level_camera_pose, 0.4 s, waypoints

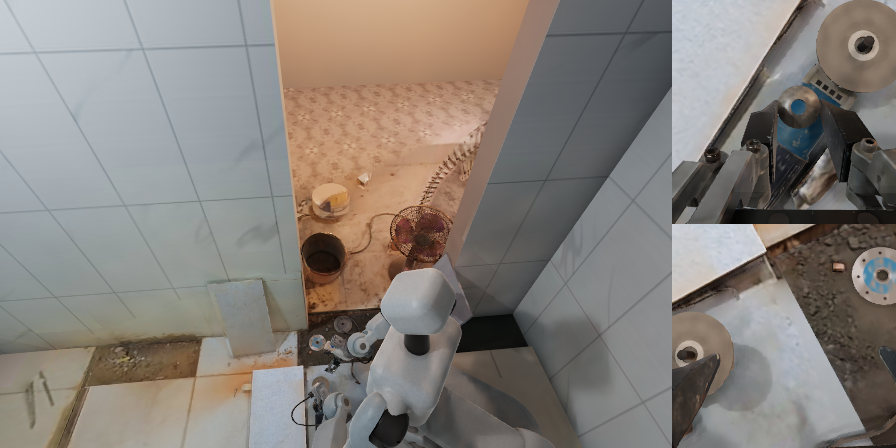R -33 1630 690, -43 89 16, 33 -1 94, 101. L -81 1635 516, -29 89 35, 77 0 64, 27. Camera 1768, 0 72 70, 100 0 0
R492907422457589516533499594101 L480909379471589535577500564027

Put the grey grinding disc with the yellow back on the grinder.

R497906434457589516533499594101 L481910393471589535577500564012
